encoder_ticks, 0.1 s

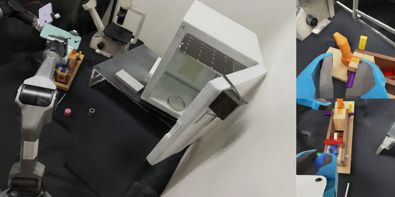R joints 40 106 -100 -1 46 143, 446 71 171, 56 36 -75, 51 -86 -3, 21. L joints 14 124 -109 -55 52 -147, 623 204 130, 67 -54 -50, -64 -77 -3, 42. Camera -174 -509 867, 74 13 -66, 47 -80 37
2498,3257,914,2035,2567,3676,21,2206,3459,804,1427,2644,375,42

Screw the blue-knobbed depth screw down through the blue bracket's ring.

2494,3261,912,2031,2571,3679,6,2206,3459,804,1427,2644,375,43
